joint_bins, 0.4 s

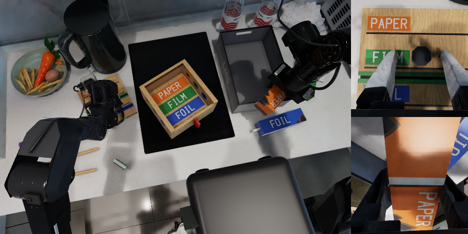R joints 2 101 -87 56 0 62, 339 -310 146, 5 4 -100, -86 -51 -6, 46. L joints -21 126 -71 -22 30 -22, 510 216 26, 68 18 -71, 26 -97 0, 47. Camera 162 40 743, 29 -7 -96, -24 -97 0

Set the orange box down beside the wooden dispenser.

162 117 148 119 117 170 0 123 112 149 124 128 127 180
